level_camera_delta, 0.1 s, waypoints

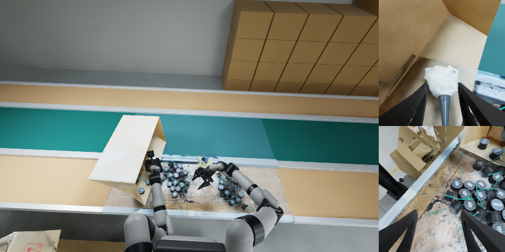R 66 1018 468, -67 63 -40, -52 0 86, 61. L -228 1078 669, -22 49 84, 97 0 25, 43. Camera 1165, 2 74 68, 100 -2 0

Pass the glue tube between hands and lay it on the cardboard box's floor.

R500501498501500501499 L492508506500500501495
